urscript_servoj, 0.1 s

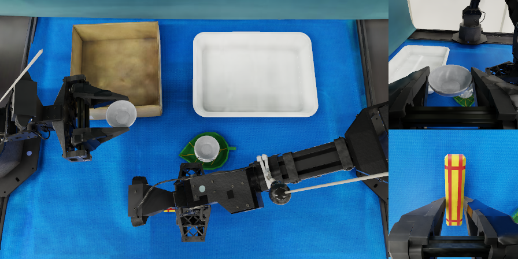R joints 13 32 -7 1 61 10, -115 13 30, -2 6 -100, 100 5 -2, 20. L joints 5 -25 75 -1 -50 0, 33 139 210, 12 -99 0, -99 -12 0, 53. Camera -167 5 798, 28 0 -96, 2 -100 0
servoj([0.2293, 0.5635, -0.1173, 0.0226, 1.0703, 0.1672]) # right
rq_move(181) # right
servoj([0.0949, -0.4326, 1.3090, -0.0199, -0.8765, 0.0037]) # left
rq_move(62) # left

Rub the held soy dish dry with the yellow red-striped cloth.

servoj([0.2332, 0.5850, -0.1553, 0.0227, 1.0967, 0.1723]) # right
rq_move(255) # right
servoj([0.0975, -0.4361, 1.3086, -0.0077, -0.8704, 0.0037]) # left
rq_move(209) # left
